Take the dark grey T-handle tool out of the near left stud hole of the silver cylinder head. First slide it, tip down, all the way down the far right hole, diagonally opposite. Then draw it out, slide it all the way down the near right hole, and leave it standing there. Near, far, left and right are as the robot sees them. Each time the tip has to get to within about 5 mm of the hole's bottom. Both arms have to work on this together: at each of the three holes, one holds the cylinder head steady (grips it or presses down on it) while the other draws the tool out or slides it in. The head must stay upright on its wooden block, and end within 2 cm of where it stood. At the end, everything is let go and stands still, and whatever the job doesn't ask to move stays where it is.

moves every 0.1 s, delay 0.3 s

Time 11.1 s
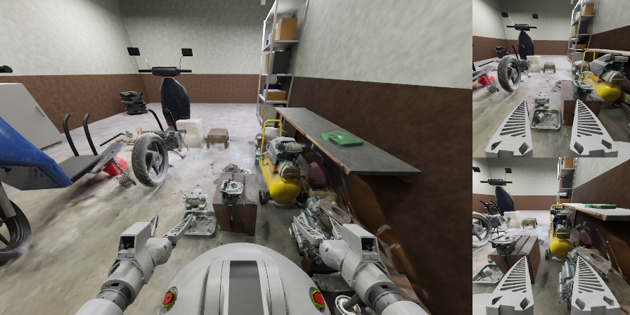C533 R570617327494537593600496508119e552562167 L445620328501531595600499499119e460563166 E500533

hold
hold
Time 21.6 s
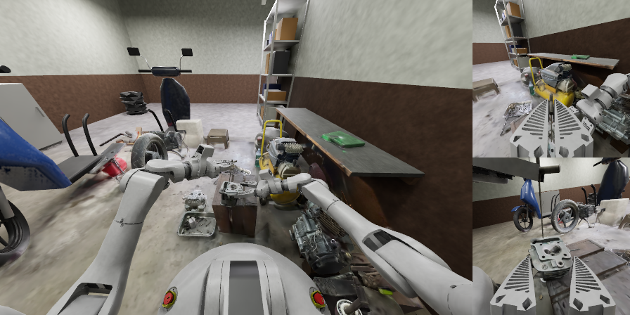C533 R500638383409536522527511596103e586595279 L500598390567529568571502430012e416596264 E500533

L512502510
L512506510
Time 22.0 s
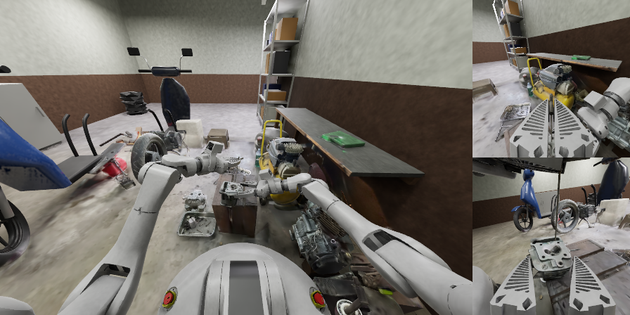C533 R500638383409536522527511596103e586595279 L507599396567530568571501430012e421596271 E500533

L504504503
L503507502
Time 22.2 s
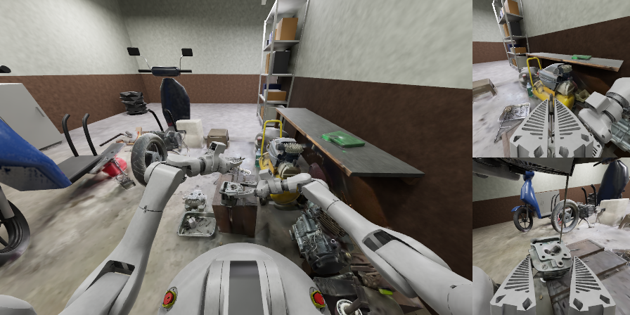C533 R500638383409536522527511596103e586595279 L509600398567530568571501430012e421596271 E500533

L503508501
L502506500
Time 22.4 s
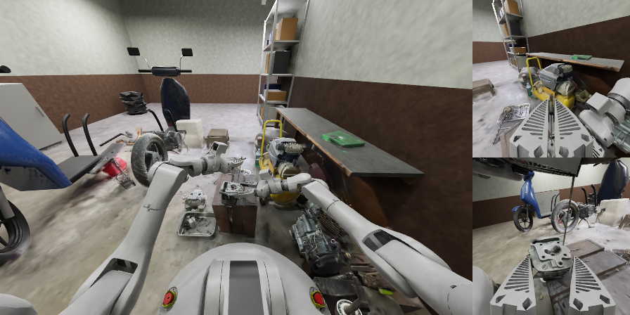C533 R500638383409536522527511596103e586595279 L510601398567529568571501430012e422596272 E500533

L501505499
L501506498
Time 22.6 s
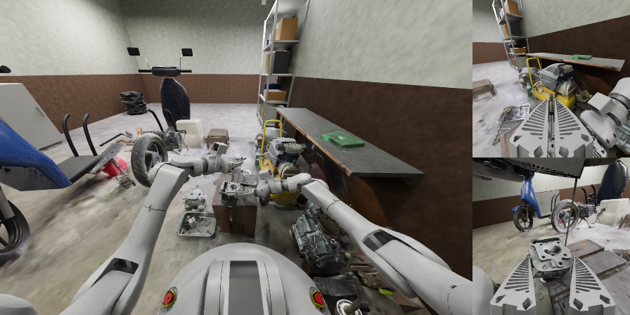C533 R500638383409536522527511596103e586595279 L510602399567529568571502430012e422596272 E500533

L501506498
L500506498
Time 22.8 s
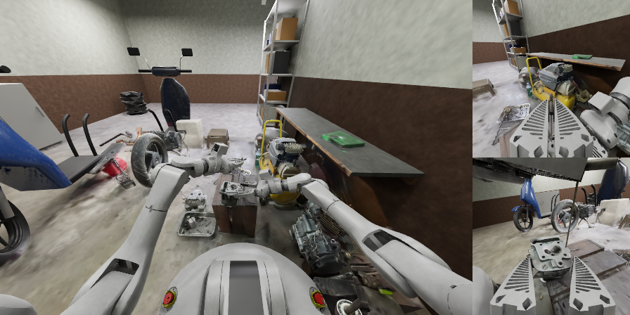C533 R500638383409536522527511596103e586595279 L510603399567529568571502430012e422596271 E500533

L500506498
L500506498
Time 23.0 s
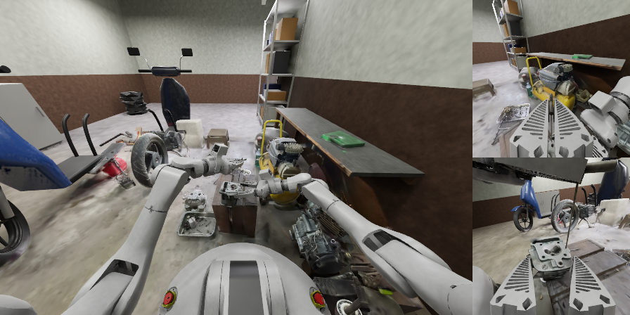C533 R500638383409536522527511596103e586595279 L510603399567529568571501430012e422597271 E500533

L500505499
L500504499
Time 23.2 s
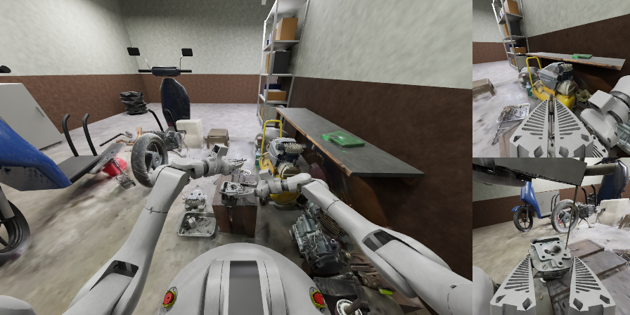C533 R500638383409536522527511596103e586595279 L510604399567529568571501430012e422597271 E500533

L500503499
L500502499
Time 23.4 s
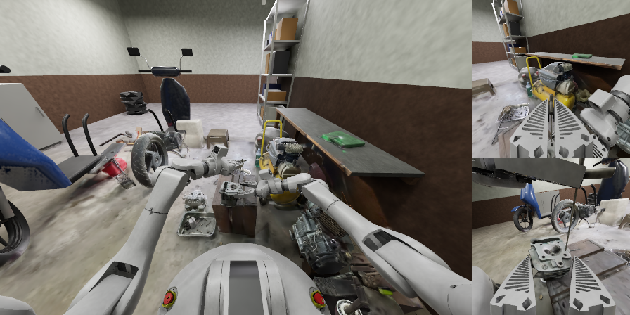C533 R500638383409536522527511596103e586595279 L510605399567529568571501430012e422597270 E500533

L500502499
L500502499
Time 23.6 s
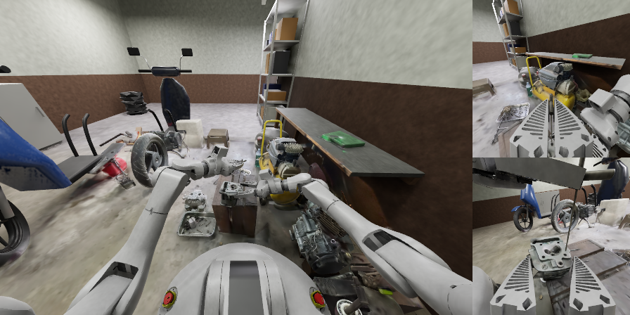C533 R500638383409536522527511596103e586595279 L510605399567529568571501430012e422597270 E500533

L500502499
hold
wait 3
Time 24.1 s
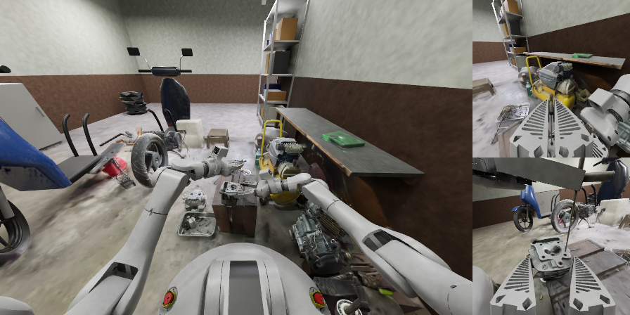C533 R500638383409536522527511596103e586595279 L510605398567529568571501430012e422597270 E500533

L500502500
L501503500
L500503500
L500503500
L499503500
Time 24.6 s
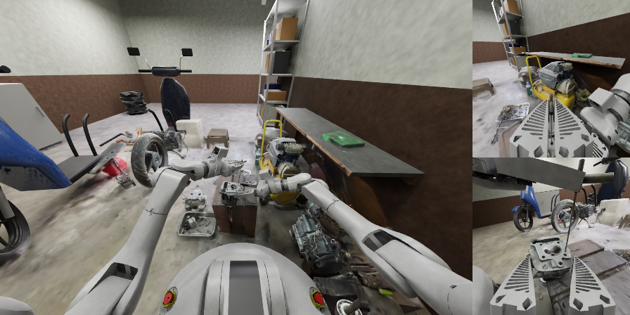C533 R500638383409536522527511596103e586595279 L510606398567529568571501430012e422597270 E500533

L499503500
L499503500
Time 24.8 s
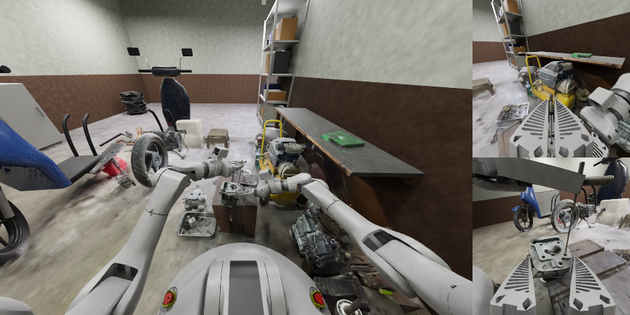C533 R500638383409536522527511596103e586595279 L511607398567529568571501430012e422597269 E500533

L499503500
L499502500
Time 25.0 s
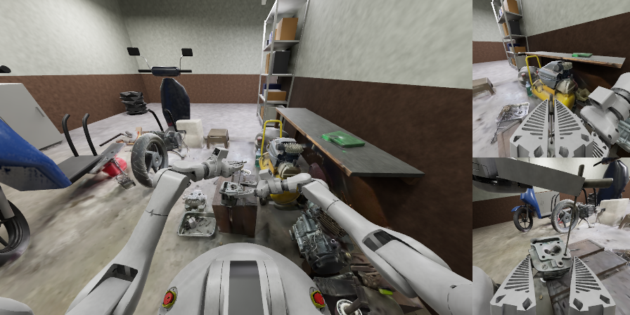C533 R500638383409536522527511596103e586595279 L510607398567529568571501430012e422597269 E500533

L499502500
L499502500
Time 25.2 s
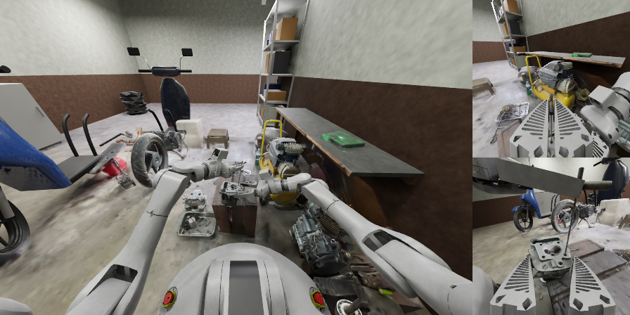C533 R500638383409536522527511596103e586595279 L510608398567529568571501430012e422597269 E500533

L499502500
hold
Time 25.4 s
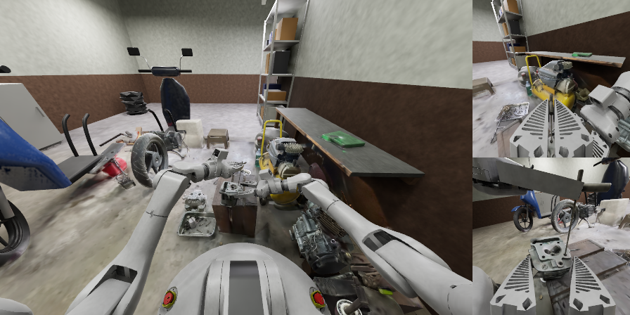C533 R500638383409536522527511596103e586595279 L510608398567529568571501430012e422598269 E500533

hold
hold
